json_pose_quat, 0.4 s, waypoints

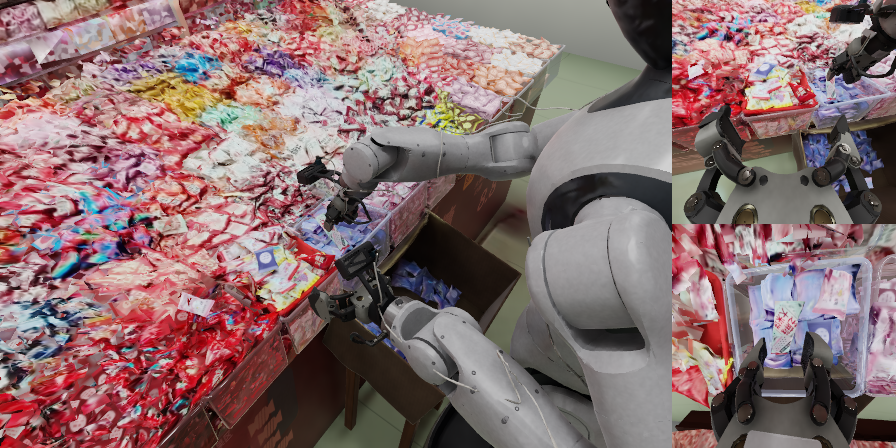R 510 43 161, 37 3 -93, -3 -100 -5, 49. L 358 232 242, 95 -17 -26, -18 -98 1, 121. Camera 41 650 882, 44 -58 -69, -79 -61 0
{"right": {"position": [0.510, 0.043, 0.161], "rotation": [0.019, -0.982, 0.020, -0.187], "gripper": 0.049}, "left": {"position": [0.358, 0.232, 0.242], "rotation": [0.058, 0.789, -0.068, 0.607], "gripper": 0.121}}

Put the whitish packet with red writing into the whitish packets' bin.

{"right": {"position": [0.508, 0.049, 0.127], "rotation": [0.019, -0.983, 0.025, -0.182]}}
